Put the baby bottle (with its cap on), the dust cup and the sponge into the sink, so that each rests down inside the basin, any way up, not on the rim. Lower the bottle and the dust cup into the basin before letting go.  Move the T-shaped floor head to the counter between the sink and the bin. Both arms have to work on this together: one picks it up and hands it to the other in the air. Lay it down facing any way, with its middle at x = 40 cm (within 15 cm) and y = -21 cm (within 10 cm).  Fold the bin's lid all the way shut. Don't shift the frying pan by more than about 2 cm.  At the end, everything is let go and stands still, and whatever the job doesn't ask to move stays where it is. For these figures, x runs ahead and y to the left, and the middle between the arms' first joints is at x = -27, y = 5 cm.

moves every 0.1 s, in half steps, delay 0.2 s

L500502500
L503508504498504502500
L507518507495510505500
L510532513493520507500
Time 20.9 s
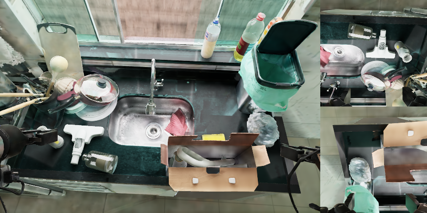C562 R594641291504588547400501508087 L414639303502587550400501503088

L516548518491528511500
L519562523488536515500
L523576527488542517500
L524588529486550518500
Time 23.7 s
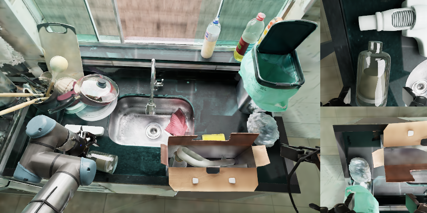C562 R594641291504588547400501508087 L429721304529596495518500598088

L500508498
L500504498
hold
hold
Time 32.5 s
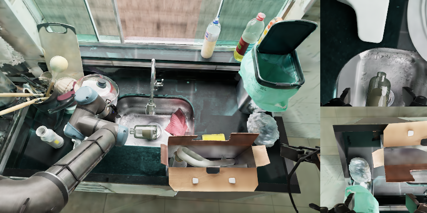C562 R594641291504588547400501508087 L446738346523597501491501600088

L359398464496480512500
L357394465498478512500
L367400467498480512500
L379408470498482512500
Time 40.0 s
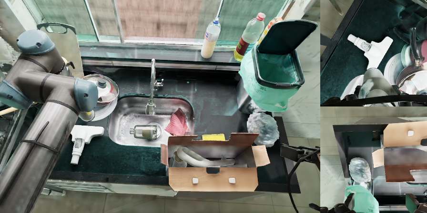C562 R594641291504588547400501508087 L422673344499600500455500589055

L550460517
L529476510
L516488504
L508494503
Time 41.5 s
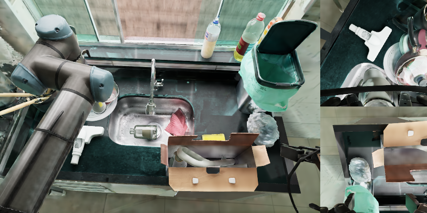C562 R594641291504588547400501508087 L434670351500600500455500589055

L596738603
L569680571
L582724571
L590760566
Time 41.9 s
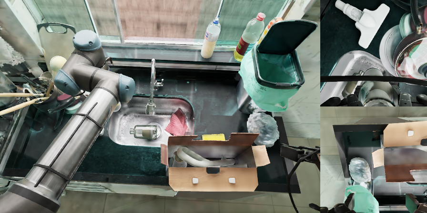C562 R594641291504588547400501508087 L445695365500600500455500589055

L574716550
L575738540
L571736525
L565726514
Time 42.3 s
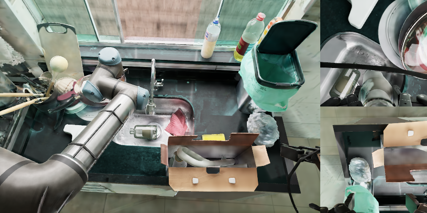C562 R594641291504588547400501508087 L455722373500600500455500589055

L552688507
L534630500
L520578499
L510542497
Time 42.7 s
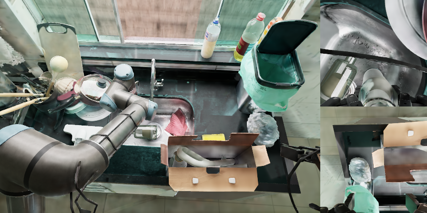C562 R594641291504588547400501508087 L462746376500600500455500589055

L504522499
L502510498
L502506500
hold
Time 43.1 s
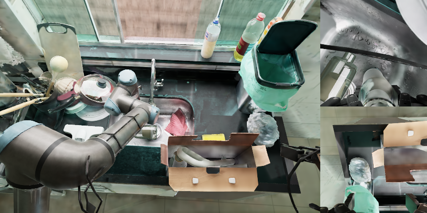C562 R594641291504588547400501508087 L464755376500600500455500589055

hold
hold
hold
hold
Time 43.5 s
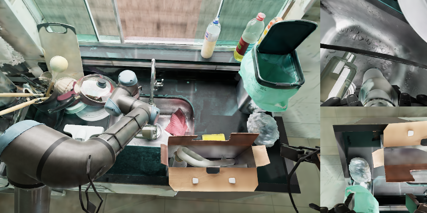C562 R594641291504588547400501508087 L464756375500600500455500589055

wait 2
L498498500500500500522
L498498500500500500522
L498498500500500500522
L498498500500500500522
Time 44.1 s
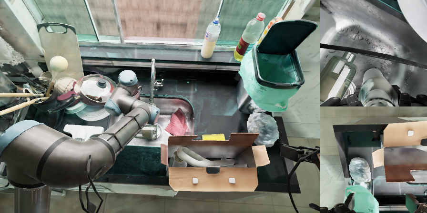C562 R594641291504588547400501508087 L464756376500600500455500589055

L500472500500500500517
L500446500
L495404495502498498511
L491370493504496499511
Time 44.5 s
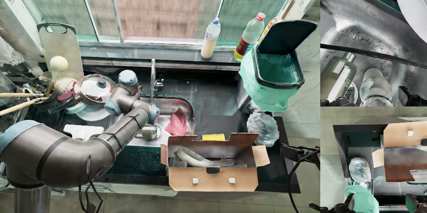C562 R594641291504588547400501508087 L464755376499600500455500589077

L465358471509484495511
L444356452513474492511
L420368431515464490500
L404376417518458488500
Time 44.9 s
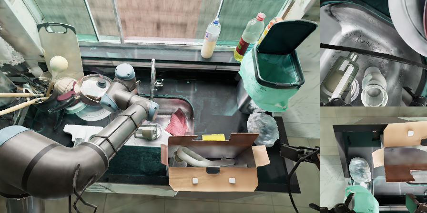C562 R594641291504588547400501508087 L463741375500600501453499588087

L397384410520454486500
L391388405522452485500
L417416427518462488500
L415418426518462488500
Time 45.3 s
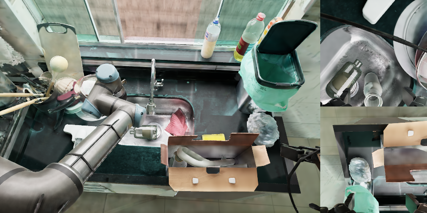C562 R594641291504588547400501508087 L452725366504600509439495579088

L413416424518462488500
L404408417520458486500
L397400410520454486500
L400404414520456486500
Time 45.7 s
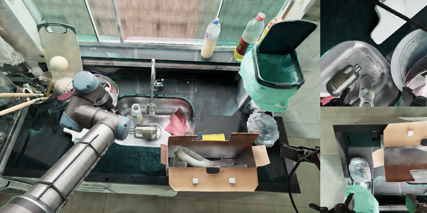C562 R594641291504588547400501508087 L442714356507598518427493568088

L408412419518458488500
L433436441513470492500
L455460462509480495500
L475480479504488497500
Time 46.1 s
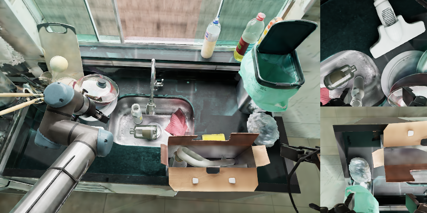C562 R594641291504588547400501508087 L430702346508596527415493553088

L487492488502494498500
L493498495
L496500498
hold
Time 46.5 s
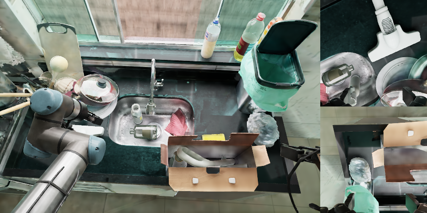C562 R594641291504588547400501508087 L426699343508595530412493547088

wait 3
R500502502
R501508510493500505500
R503518523487498510500
R503530539478498515500
R503546557469496520500
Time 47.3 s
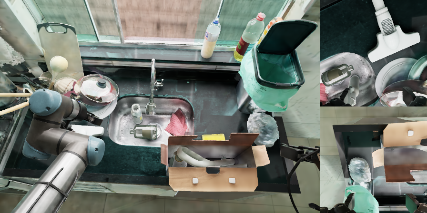C562 R594642291504588547400501508087 L426699342508595531412493546088

R498564574458496525500
R490586591450494526500
R480608606440492527500
R467632619432490524500
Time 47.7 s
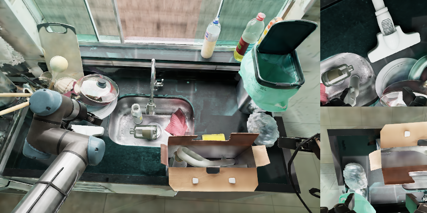C562 R594647297496593535400493507087 L426699342508595530412493546088

R451654627427490519500
R433678628422488512500
R415698626419484506500
R427658593437488502500
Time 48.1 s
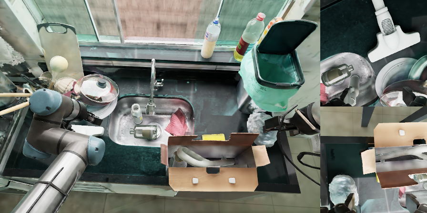C562 R591661311485598509401484506087 L426699343508595530412493546088

R416668586438484496500
R403680576439484492500
R390698572435480486500
R377712563434478481500
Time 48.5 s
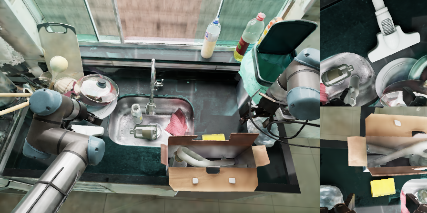C562 R582682324483596479401484505087 L426699343508595530412493546088

R404666544449482485500
R403662530454482484500
R409652518458482482500
R412646511462482481500
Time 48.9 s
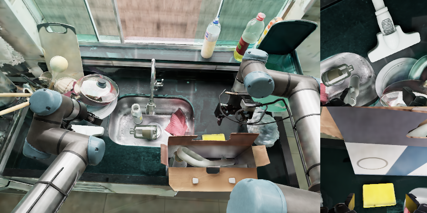C562 R571703331490589456401490501087 L426699343508595530412493546088

R421630506466484482500
R439602502475488487500
R460568501483492490500
R478540499491496495500
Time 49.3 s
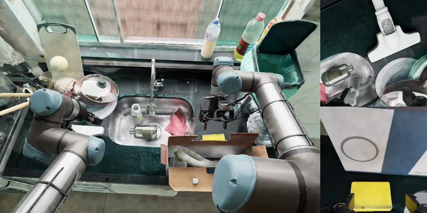C562 R559723334501580440400497494087 L426699343508595530412493546088

R488520500494498497500
R494510499
R498504500
hold
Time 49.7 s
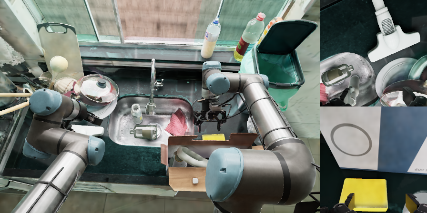C562 R555729334505577436400500492087 L426699343508595530412493546088

hold
hold
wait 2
R499504490500500500460
R501506478500500500460
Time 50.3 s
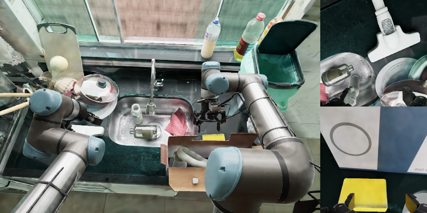C562 R555729333505576436400500492087 L426699343508595530412493546088

R500510468500498500460
R501510460
R500512456498498500460
R500512454498500500460
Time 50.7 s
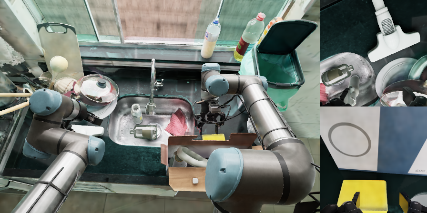C562 R555730331505576435400500492062 L426699343508595530412493546088

R501510462498500500460
R501510462498500500460
R501510462498500500468
R501512458498500500484
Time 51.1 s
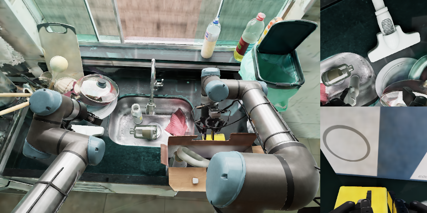C562 R555732326506575435400500491023 L426699343508595530412493546088

R501510464498500500492
R501512464498500500493
R501516464
R502516466
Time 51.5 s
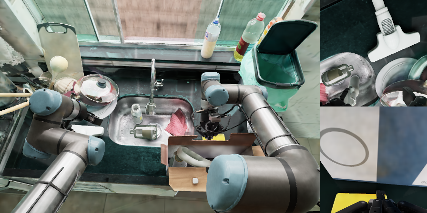C562 R555733322506575434400500491000 L426699343508595530412493546088

R502522466
R502526466
R501522474
R501526476
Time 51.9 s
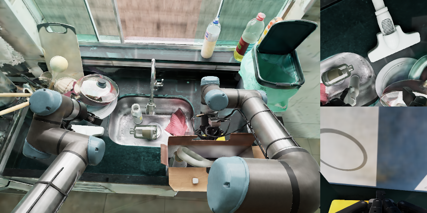C562 R555736318506574433400500491000 L426699343508595530412493546088

R503528478
R502522482
R502522486
R502518488
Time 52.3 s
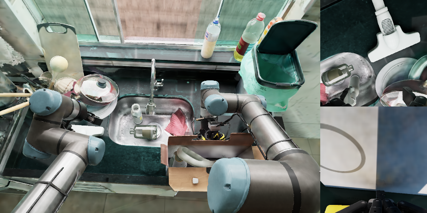C562 R555738315506574433400500491000 L426699343508595530412493546088

R501514492
R502512496
R503508510502498500500
R503506523502496500500
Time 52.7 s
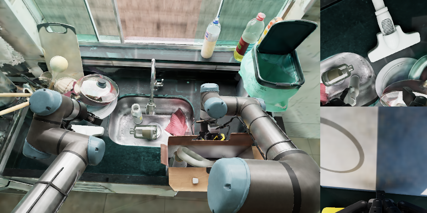C562 R555741313506574434400500491000 L426699343508595530412493546088

R502504534504492501500
R503502543504492501500
R500500546506490501500
R500500548506490501500
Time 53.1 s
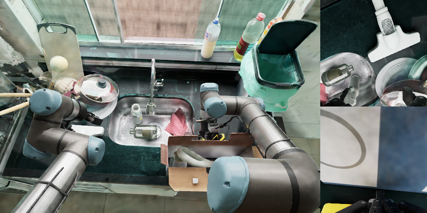C562 R555742315507575434401500490000 L426699343508595530412493546088

R502500549508488501500
R502500551508488501500
R502500547508490503500
R500500546508490503500
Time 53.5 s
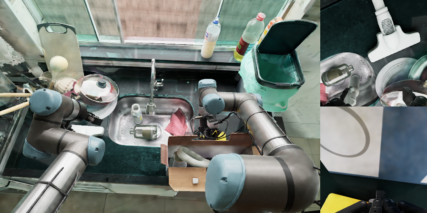C562 R555742321510577436401501486000 L426699343508595530412493546088

R500500546510488503500
R500502548510488503500
R502502551512488504500
R500502546510488503500
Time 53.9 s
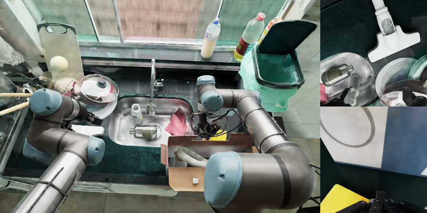C562 R556742327512579440402500481000 L426699343508595530412493546088

R500500546512488504500
R500500546512488504500
R502500549512488504500
R502500551512486504500
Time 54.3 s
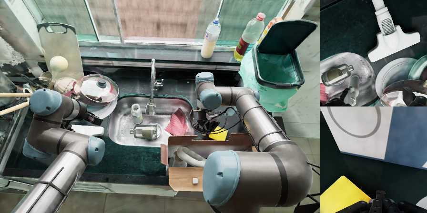C562 R556742332513582444403500476000 L426699343508595530412493546088

R502502547512488504500
R500502546512488504500
R500502546512488504500
R500502548514486504500
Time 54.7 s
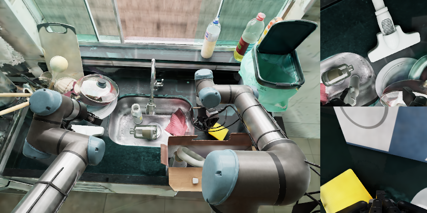C562 R556742338515584449404500471000 L426699343508595530412493546088

R500500550514486504500
R498472534512484504526
R493444519510480503526
R531424498510474503540
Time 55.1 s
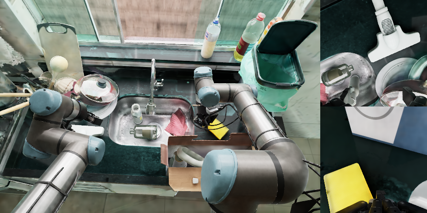C562 R556742344516587454406500466000 L426699343508595530412493546088

R571408485512466504540
R575424481510470503540
R571444483508478503540
R552464487506484503540
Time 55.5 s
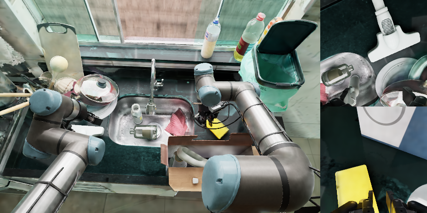C562 R558735345519589459410500457033 L426699343508595530412493546088

R537478491504490502540
R529486494504492502532
R523490495502494500521
R519490496502496500509
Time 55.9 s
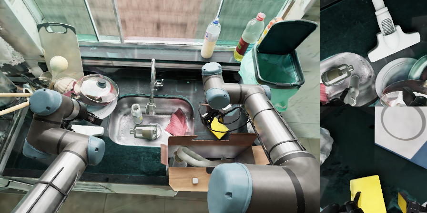C562 R565730343522590463414500450072 L426699343508595530412493546088

R517492496502496500507
R515492496
R514494498
R512494498
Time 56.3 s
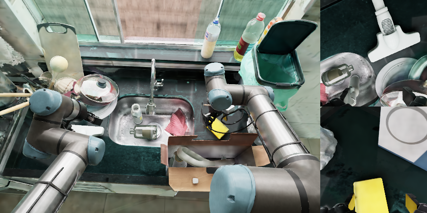C562 R567729343522591464415500448087 L426699343508595530412493546088

R512494498
R512494498
R510494497502498500500
R510494497
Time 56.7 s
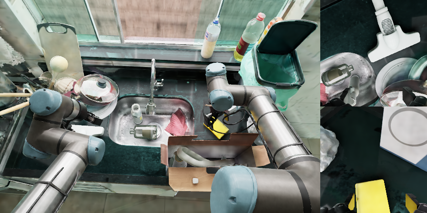C562 R569728342522591465415500447087 L426699343508595530412493546088

R510496497
R510496497
R510496497
R510496499500498502500
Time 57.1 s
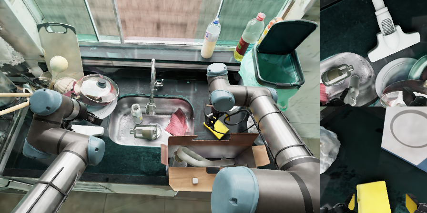C562 R570728342522591465415501447087 L426699343508595530412493546088

R510494499
R510494499
R508494499
R504496499
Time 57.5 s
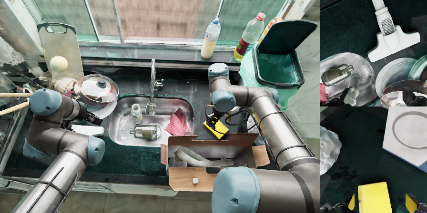C562 R571728342522591465416500446087 L426699343508595530412493546088

R504496499
R502496498
hold
hold
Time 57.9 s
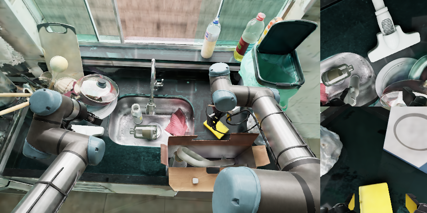C562 R572727342522591465416500446087 L426699343508595530412493546088

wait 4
R504512499498494498500
R508522497497490496500
R515532494493486493500
R517542492491484493500
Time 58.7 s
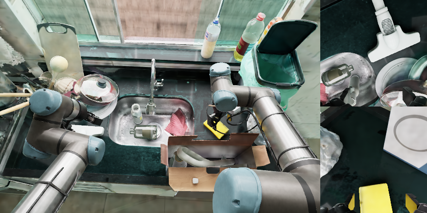C562 R572727342522591466416500446087 L426699343508595530412493546088

R517544490491482493500
R518546488491482493500
R518546488489482493500
R520548488489482493500
